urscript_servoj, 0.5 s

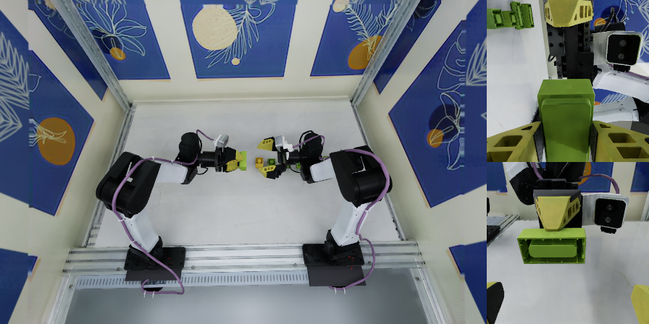R joints 13 108 39 64 -76 -6, 315 -64 154, 2 100 -3, 100 -2 0, 91. L joints -23 106 44 50 68 -76, 301 4 160, -3 -100 -9, -3 -8 100, 31. Camera -113 -5 851, 51 0 -86, -2 -100 -1
servoj([0.2281, 1.8854, 0.6730, 1.1121, -1.3308, -0.0994]) # right
rq_move(5) # right
servoj([-0.3992, 1.8475, 0.7643, 0.8766, 1.1942, -1.3333]) # left
rq_move(169) # left

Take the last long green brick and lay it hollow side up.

servoj([0.2645, 1.8765, 0.6558, 1.2763, -1.2880, 0.0120]) # right
rq_move(2) # right
servoj([-0.3818, 1.9415, 0.7435, 1.2692, 1.2156, -1.5834]) # left
rq_move(198) # left
